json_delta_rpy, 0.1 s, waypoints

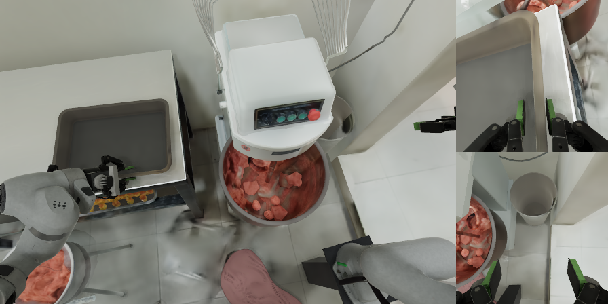R 351 -691 159, 51 1 -86, -2 -100 -2, 88. L 474 247 30, 26 -61 -74, -90 12 -42, 31. Camera 126 2 866, 37 -10 -92, -26 -97 0

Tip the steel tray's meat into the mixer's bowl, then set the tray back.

{"left": {"position": {"x": -3.9, "y": -1.9, "z": -0.3}, "rotation": {"roll": 0.0, "pitch": 0.9, "yaw": -0.1}}}
